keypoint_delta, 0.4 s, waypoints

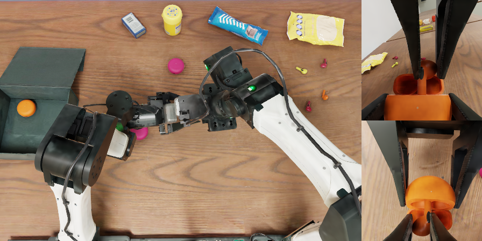R 59 752 282, -34 92 20, -13 -26 96, 15. L 37 779 295, 99 0 11, 10 25 -96, 49. Camera 906, 1 94 33, 100 -1 0

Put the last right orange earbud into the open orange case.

R497502500499499506500502496 L500500500499499510501504488
